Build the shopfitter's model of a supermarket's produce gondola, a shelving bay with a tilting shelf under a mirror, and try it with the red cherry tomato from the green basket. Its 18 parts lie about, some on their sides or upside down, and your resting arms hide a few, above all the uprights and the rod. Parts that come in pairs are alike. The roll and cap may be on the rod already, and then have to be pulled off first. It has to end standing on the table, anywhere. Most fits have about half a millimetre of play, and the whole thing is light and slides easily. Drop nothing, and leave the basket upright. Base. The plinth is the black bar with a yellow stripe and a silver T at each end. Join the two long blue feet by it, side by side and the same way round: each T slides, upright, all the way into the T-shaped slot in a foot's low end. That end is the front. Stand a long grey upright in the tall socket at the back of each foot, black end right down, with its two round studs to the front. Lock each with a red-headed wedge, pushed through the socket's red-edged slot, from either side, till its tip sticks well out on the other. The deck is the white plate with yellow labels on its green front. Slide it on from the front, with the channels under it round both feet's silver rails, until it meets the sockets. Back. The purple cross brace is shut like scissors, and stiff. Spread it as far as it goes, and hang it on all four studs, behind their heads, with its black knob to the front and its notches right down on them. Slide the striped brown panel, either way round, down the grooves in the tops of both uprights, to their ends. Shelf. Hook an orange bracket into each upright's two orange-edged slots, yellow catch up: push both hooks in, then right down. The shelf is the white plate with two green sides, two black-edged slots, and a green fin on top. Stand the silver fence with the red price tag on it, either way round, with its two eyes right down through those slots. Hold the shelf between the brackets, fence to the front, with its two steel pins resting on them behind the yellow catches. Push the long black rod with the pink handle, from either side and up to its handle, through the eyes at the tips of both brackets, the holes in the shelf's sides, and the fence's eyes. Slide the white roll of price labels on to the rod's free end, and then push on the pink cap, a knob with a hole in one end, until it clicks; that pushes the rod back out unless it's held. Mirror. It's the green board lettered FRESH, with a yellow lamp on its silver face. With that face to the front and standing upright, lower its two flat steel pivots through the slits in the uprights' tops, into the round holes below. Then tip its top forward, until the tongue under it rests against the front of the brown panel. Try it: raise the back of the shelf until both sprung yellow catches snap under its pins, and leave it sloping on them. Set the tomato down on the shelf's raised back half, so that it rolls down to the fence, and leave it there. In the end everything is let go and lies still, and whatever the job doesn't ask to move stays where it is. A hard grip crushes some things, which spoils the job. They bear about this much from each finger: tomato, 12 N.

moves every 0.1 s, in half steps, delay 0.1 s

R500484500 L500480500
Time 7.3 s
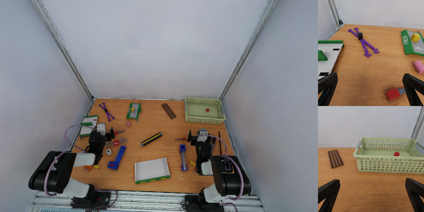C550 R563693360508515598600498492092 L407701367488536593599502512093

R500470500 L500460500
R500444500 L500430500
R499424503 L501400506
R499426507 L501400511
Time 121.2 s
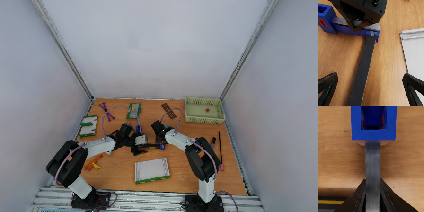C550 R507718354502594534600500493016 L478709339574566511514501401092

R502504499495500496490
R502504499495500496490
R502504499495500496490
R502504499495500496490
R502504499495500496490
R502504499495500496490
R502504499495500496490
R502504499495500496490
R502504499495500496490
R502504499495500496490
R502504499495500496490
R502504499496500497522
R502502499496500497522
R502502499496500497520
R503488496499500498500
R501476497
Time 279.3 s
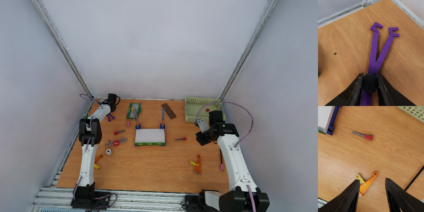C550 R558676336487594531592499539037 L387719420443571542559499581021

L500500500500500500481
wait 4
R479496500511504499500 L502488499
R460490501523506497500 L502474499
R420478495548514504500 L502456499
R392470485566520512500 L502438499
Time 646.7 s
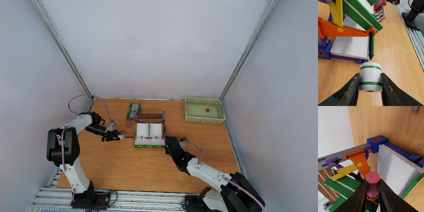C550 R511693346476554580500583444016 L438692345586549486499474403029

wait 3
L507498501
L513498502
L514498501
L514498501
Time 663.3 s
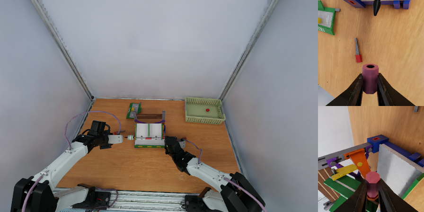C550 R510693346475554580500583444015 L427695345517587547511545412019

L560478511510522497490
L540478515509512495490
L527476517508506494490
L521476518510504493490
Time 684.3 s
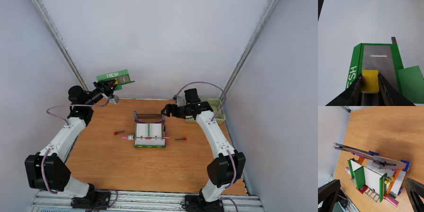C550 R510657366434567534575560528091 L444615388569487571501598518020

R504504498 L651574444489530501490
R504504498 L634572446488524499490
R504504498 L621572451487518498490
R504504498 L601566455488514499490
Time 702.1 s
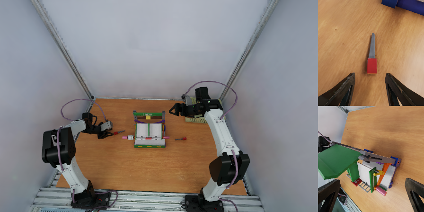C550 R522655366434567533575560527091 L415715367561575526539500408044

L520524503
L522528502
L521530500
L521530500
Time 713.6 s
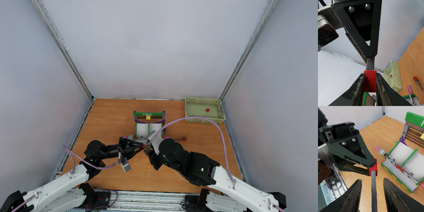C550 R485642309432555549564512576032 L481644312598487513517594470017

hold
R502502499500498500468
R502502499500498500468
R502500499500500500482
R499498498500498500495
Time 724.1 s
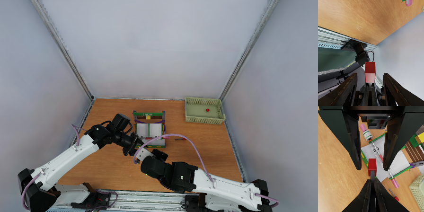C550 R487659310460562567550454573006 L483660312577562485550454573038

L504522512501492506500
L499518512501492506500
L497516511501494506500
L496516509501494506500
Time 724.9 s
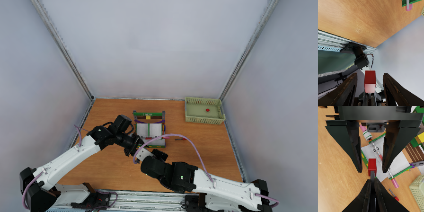C550 R487659310460562567550454573006 L484663313577563488550454574038

hold
hold
hold
hold
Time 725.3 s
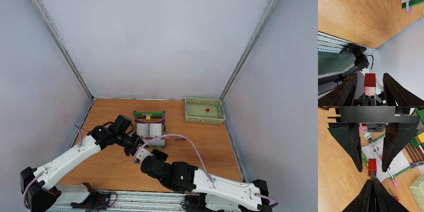C550 R487659310460562567550454573006 L484664313576564488550455574038

L499498498500500500462
L499498498500500500462
L499498498500500500478
L500498500500500500489
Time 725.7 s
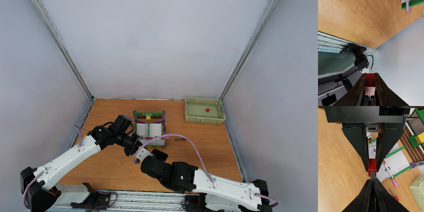C550 R487659310460562567550454573006 L484664313576564488550455574012

L500498500500500500489
L500498500500500500489
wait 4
R500500500499500498518
R500500500499500498518
R500500500499500498516
hold
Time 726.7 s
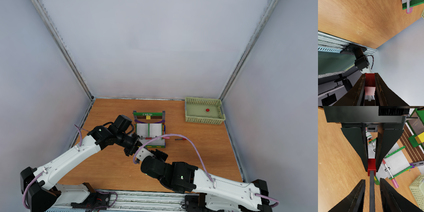C550 R487659310460562567550454573022 L484664313576564488550455574013

hold
L503496501
hold
R498496501
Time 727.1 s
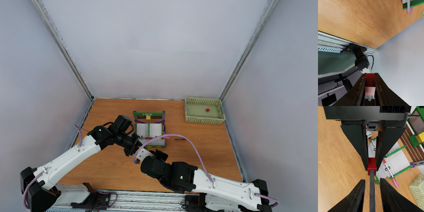C550 R487660310461563567549453573022 L484664313576564488550455574013

R506480486
R516464471
R525450457 L501496502
R531440452501502506500
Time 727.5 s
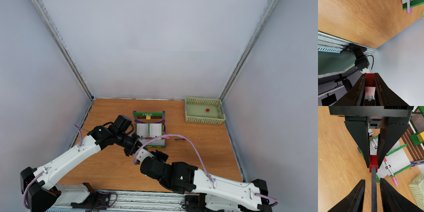C550 R487658307461565565547453575022 L484664313576564488550455574013

R530450468504506507500
R526468486503508505500
R520484499504508503500
R513490502504506503500
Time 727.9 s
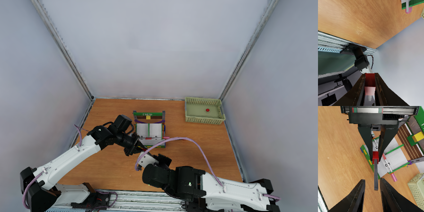C550 R490654302460564565548454575022 L484663313576564488550455574013

R508486502502506504500
R505486502503504505500
R504486500503504505500
R503488501
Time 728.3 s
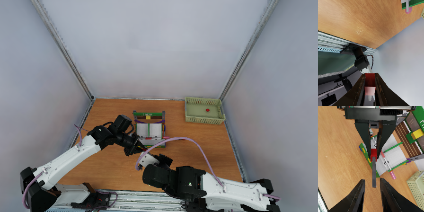C550 R491654303461564566549453574022 L484663313576564488550455574013

R502490499
R501494502
hold
hold
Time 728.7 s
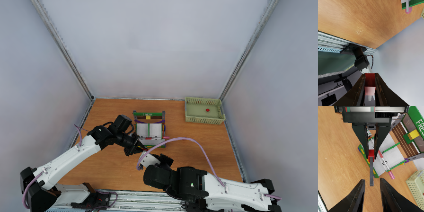C550 R491652303461562568551453573022 L484663313576564488550455574013

hold
L490498519496496502490
L478496539493492504490
L448494576486484508490
L420494604476478511490
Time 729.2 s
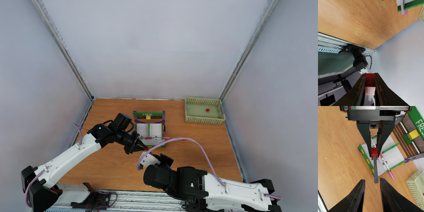C550 R491652303461562568551453573022 L482662319576565491547456577013

R482504512501504502500 L393500614472474511490
R465510523500508504500 L381506609470474507490
R431524553503518510540 L377530596477470508490
R403538577504526516540 L378544590485468510490
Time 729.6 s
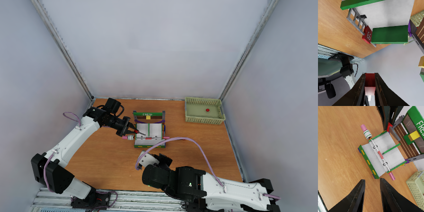C550 R489653303461562568551453572029 L467662341574568499534464587013

R389554602508536523540 L377556584490464512490
R384558614509538529531 L374558590497462515490
R393560623512540535525 L360562591501460518490
R402562627514540535511 L354564592504458520490
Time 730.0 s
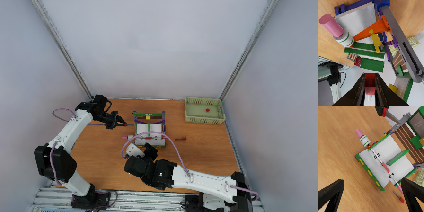C550 R475664317470561574562454563086 L448669355569572510517471594013

R423556618514538535500 L345564583505458522490
R437550606516534534500 L339566577505458522490
R458530582513526529500 L363578562499464523490
R471514561511520526500 L387590551492470523490
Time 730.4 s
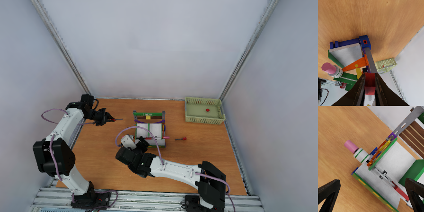C550 R463678334478554581577459548091 L422679370556578528495469595013

R482498539509512520500 L467614536477486521490
R490492524506508515500 L529634528467496520490
R495494516505506509500 L577646513459504522490
R499500514503504505500 L604646503458508523490
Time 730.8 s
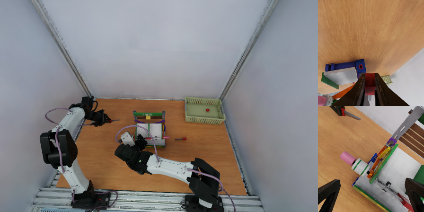C550 R461678337478550583582463544091 L421698375548586519495482598013

R500502513502504504500 L595620495464506522490
R499504512 L574596490472500520490
R501506511 L544558490482496517490
R501506506 L523530492489494513490
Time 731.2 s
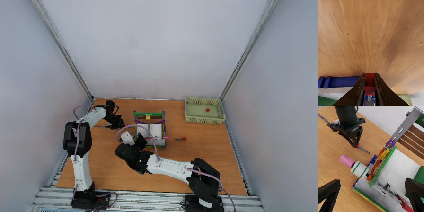C550 R461678338478549584583464543091 L437714374542591502503496600013

R499502503 L507512496493494508490
L498506496496494505490
L494508492494494506490
L493510490494496506490
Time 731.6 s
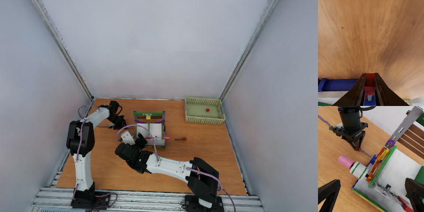C550 R461678339478549584583464542091 L439715375540592502502497600013

L493510488493496504490
L493510488493496504490
L493510488493498504490
L496508488495498503490
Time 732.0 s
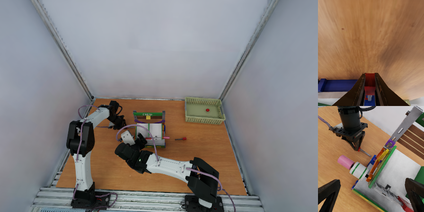C550 R461678339478549584583464542091 L439715375539592502501497600013

L498508488
L499506489
L499506489
L500504491
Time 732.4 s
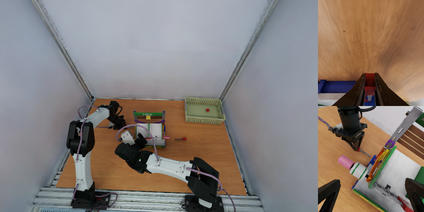C550 R461678339478549584583464542091 L438716374538593502500498600013

L500502496
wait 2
L503502496498502501490
L504502495496504502490
L504502495496504502490
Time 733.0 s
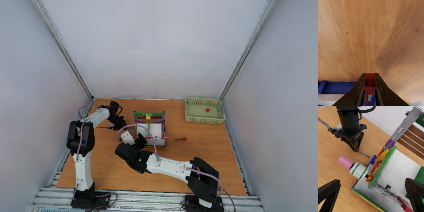C550 R461678339478549584583464542091 L438717374538593501500499600013

L506502499
L508500502
L507496505
L506494508
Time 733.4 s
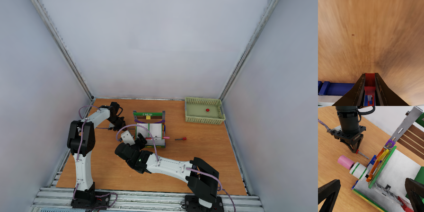C550 R461678339478549584583464542091 L438718372537593498500502600013

L505494509
L505494509
L503494510
L502494508
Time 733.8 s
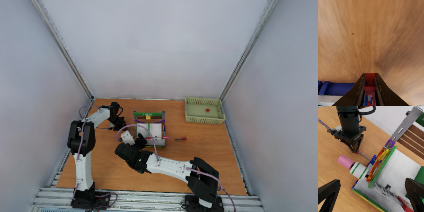C550 R461678339478549584583464542091 L439718373537593498501502600013

L500496504
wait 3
L503498501
L505498502
L507498501
L510498502
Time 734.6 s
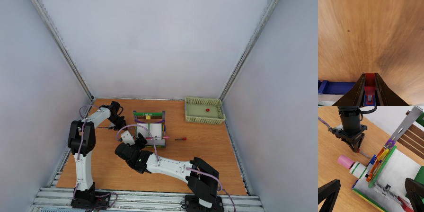C550 R461678339478549584583464542091 L439717373537593499501501600013

L509500500
L510500502
L512500501
L513500502
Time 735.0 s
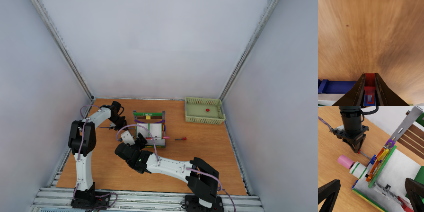C550 R461678339478549584583464542091 L440717373537593499502500600013

L515500503
L519500501
L519500501
L519500501
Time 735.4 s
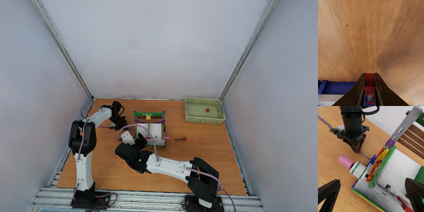C550 R461678339478549584583464542091 L440717373535594499502500600013

L519500501
L519500501
L519500501
L519500501
L518500499
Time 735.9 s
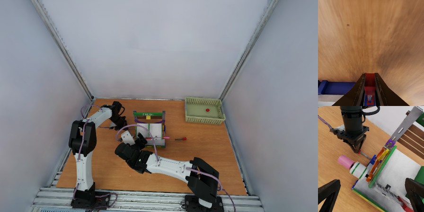C550 R461678339478549584583464542091 L441717373535594499501501600013

L516500500
L514498501
L513498500
L512498501
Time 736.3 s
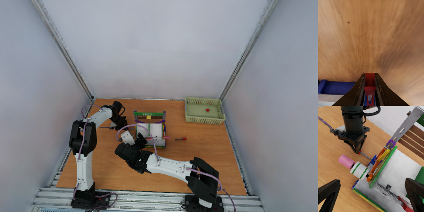C550 R461678339478549584583464542091 L441717373535594499500501600013

L509498500
L506498499
L506498499
L505498497
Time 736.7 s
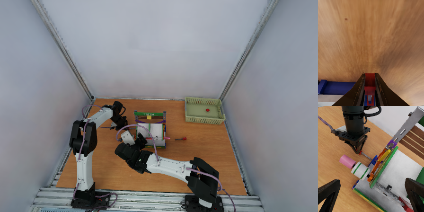C550 R461678339478549584583464542091 L442717373535594499501501600013

L504498498
L504498498
L504498498
L504498498
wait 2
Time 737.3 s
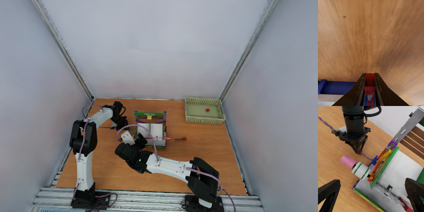C550 R461678339478549584583464542091 L442717374536593499501501600013

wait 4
L490500498
L482500501
L478500501
L475500500
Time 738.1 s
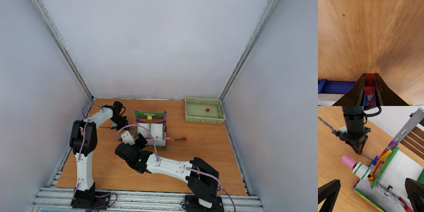C550 R461678339478549584583464542091 L443717374537593499501501600013

L476498506499502503490
L476498511500506504490
L477498512500504504490
L479498511
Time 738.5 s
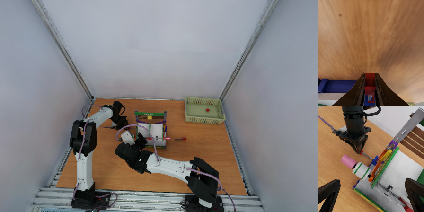C550 R461678339478549584583464542091 L443717374538592498505500600013

L480498509
L481498508501498506490
L482498509501498506490
L484498508501498506490
L484498508501498506490
L484498508501498506490
L484498508501498506490
L484498508501498506490
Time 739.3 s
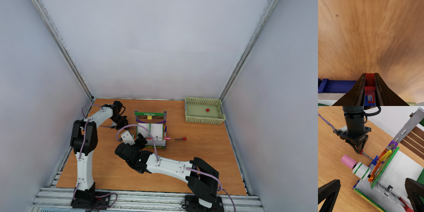C550 R461678339478549584583464542091 L443717374538592497506501600013

L484498508
L483500507
L483500507
L485502506
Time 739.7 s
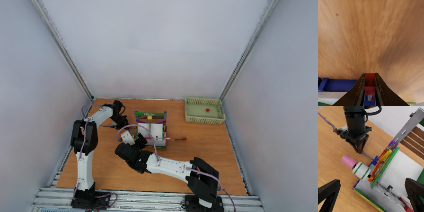C550 R461678339478549584583464542091 L443716374538592497506501600013

L487504505
L488504504
L489504501
L491504500
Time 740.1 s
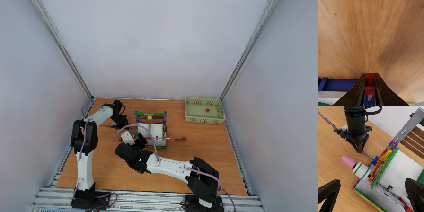C550 R461678339478549584583464542091 L443716375538592497506500600013

L491504500
L493504499
L495504498
L496502497
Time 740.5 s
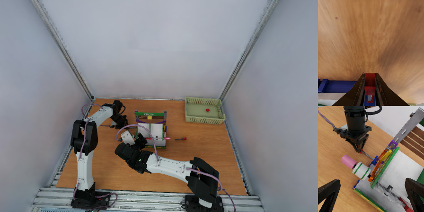C550 R461678339478549584583464542091 L442716375536593498506500600013

hold
hold
hold
hold
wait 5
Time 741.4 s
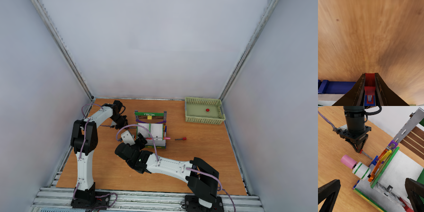C550 R461678339478549584583464542091 L442717374536593497506501600013

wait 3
L502498504
L507498505
L507498505
L509498504
L514498504
L516498505
L521498505
L521498505
L523498506
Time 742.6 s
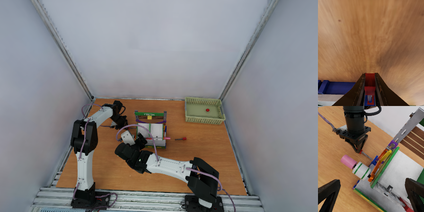C550 R461678339478549584583464542091 L442717374536593497505501600013

L525498505
L523498506
L518498508
L518498508
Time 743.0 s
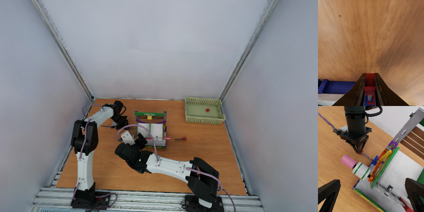C550 R461678339478549584583464542091 L443717374535593497505502600013

L518498508
L518498508
L517498507
L516498505
